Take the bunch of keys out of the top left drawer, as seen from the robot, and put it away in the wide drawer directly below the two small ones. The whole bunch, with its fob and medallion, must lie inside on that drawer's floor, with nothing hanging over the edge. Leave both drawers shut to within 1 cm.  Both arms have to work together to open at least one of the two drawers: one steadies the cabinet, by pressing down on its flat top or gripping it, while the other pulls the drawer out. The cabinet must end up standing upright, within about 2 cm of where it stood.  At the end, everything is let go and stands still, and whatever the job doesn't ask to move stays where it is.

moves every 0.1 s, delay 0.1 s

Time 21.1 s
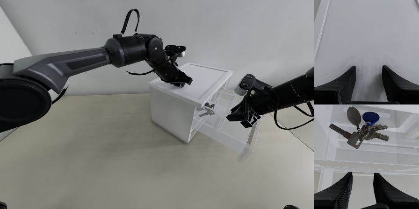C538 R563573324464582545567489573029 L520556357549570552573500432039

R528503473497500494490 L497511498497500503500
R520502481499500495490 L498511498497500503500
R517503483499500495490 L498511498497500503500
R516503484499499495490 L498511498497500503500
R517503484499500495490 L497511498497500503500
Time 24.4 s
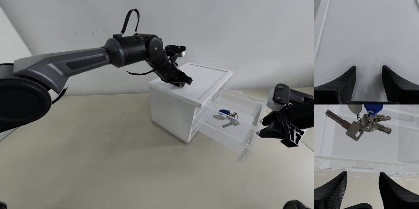C538 R579575310474588541565484575045 L520556357549570552573500432039

R497498501500502503500 L497511498497500503500
R498498501 L498511498497500503500
R508493492501501499500 L498511498497500503500
R519489483502503496500 L498511498497500503500
R518473486506508492500 L497511498497500503500
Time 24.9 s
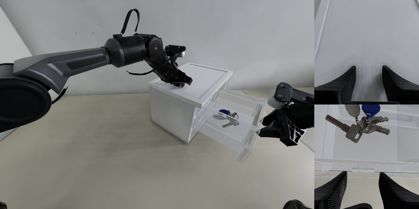C538 R579574309474587542568486572045 L520556357549570552573500432039

R512459491509512489500 L497511498497500503500
R506451498509516489500 L498511498497500503500
R503449501508519490500 L498511498497500503500
R491466511501517497492 L498511498497500503500
R481481520494516503492 L497511498497500503500
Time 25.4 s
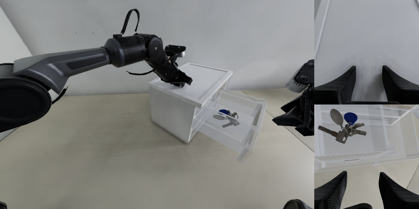C538 R581557308492583555578471556043 L520556357549570552573500432039

R485493518493512505500 L497511498497500503500
R488499521493511505500 L497511498497500503500
R488504523492509505500 L498511498497500503500
R487505524492508506500 L498511498497500503500
R494503518495507503500 L498511498497500503500
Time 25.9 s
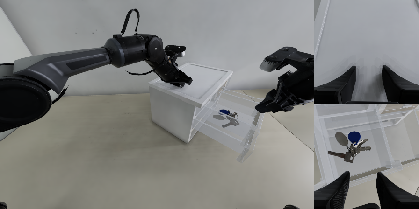C538 R572554315491589545587485548038 L520556357549570552573500432039

R498507512495505501500 L498511498497500503500
R499510509495503500500 L498511498497500503500
R500513508494502500500 L498511498497500503500
R501512508495501499500 L497511498497500503500
R502510507496501499500 L498511498497500503500
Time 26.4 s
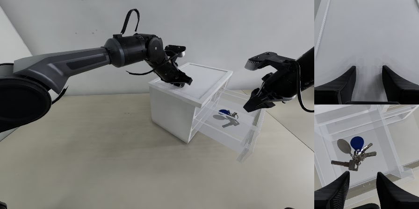C538 R569558318488592537590494543038 L520556357549570552573500432039

R502508507497501499500 L498511498497500503500
R502508507497501499500 L497511498497500503500
R502508507497501498500 L497511498497500503500
R502506506497500498500 L498511498497500503500
R504504505 L498511498497500503500
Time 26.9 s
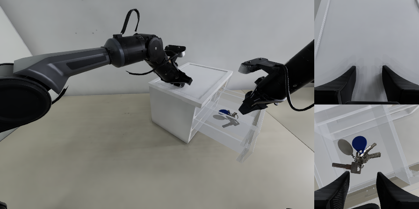C538 R567562319487594532591498542038 L520556357549570552573500432039

R504502505 L498511498497500503500
R504501504 L498511498497500503500
R504501503 L497511498497500503500
R504501503 L498511498497500503500
R504501503 L498511498497500503500
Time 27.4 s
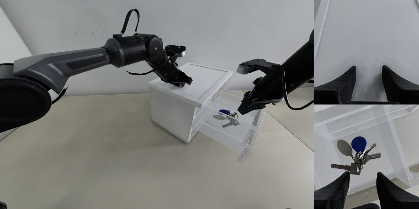C538 R567562320487594531591498542038 L520556357549570552573500432039

R503500503 L497511498497500503500
R502499502 L498511498497500503500
L498511498497500503500
L498511498497500503500
L497511498497500503500
R498508502497500501500 L497511498497500503500
R495516503492499502500 L498511498497500503500
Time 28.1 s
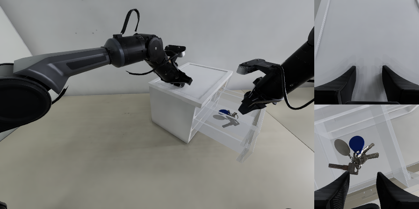C538 R568563320488595530591498542038 L520556357549570552573500432039

R494520503490499502500 L498511498497500503500
R495519502491499502500 L498511498497500503500
R496516500493499501500 L498511498497500503500
R496513499494499501500 L497511498497500503500
R497509499496499501500 L497511498497500503500
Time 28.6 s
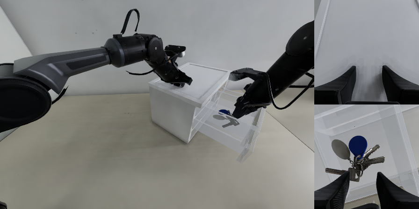C538 R567570322486597520590504544038 L520556357549570552573500432039

R498508499496500501500 L498511498497500503500
R498508499496500501500 L498511498497500503500
R498509499496500501500 L498511498497500503500
R498508499497499501500 L497511498497500503500
R498505499 L497511498497500503500
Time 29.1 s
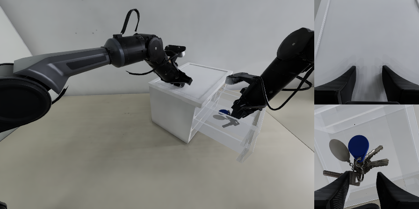C538 R566573322485598515589506545038 L520556357549570552573500432039

R498502499 L498511498497500503500
R499503498499500500462 L498511498497500503500
R499504498499500500462 L498511498497500503500
R499504498499500500478 L497511498497500503500
R499505498499500501493 L497511498497500503500
